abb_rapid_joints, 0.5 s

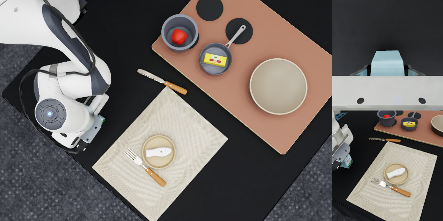R joints -12 15 -17 -143 12 158 0, 401 -238 82, 0 0 -100, -10 99 0, 47. Camera 625 -98 880, -6 6 -100, 77 64 -1
MoveAbsJ [-12.0,15.2,-16.8,-143.5,11.7,157.6,0.0], vmax, fine, tool0;
g_MoveTo 46.7;

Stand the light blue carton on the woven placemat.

MoveAbsJ [-12.0,18.1,-16.7,-137.1,11.6,153.9,0.7], vmax, fine, tool0;
g_MoveTo 2.1;
